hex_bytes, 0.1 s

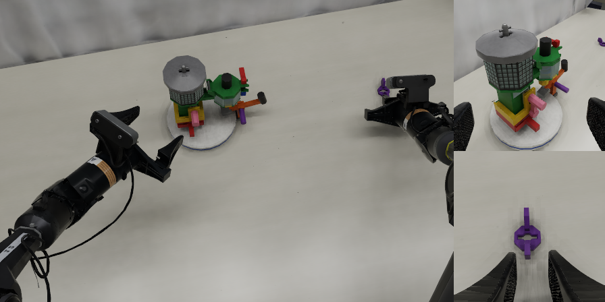R 363 956 565, -7 65 76, 100 -1 9, 24. L -127 801 415, 55 34 77, 81 1 -58, 93. Camera 986, 0 91 42, 100 0 0

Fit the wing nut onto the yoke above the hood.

8027FF82B8068077FFC6A800800800800800800118
